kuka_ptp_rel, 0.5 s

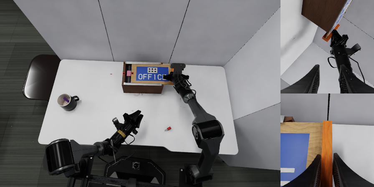R joints 17 120 -86 -34 18 41, 545 -188 142, 73 4 -69, 5 -100 -1, 14. L joints -64 97 -27 -34 -59 -108, 263 1 182, 80 -56 -19, 45 36 82, 26. Camera 52 -18 996, 37 3 -93, 7 -100 0

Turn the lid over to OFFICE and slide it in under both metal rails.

R: PTP_REL {A1 5.99, A2 2.87, A3 -4.84, A4 -4.01, A5 4.70, A6 7.47}
R: GRIP(0.0)
L: GRIP(27.4)
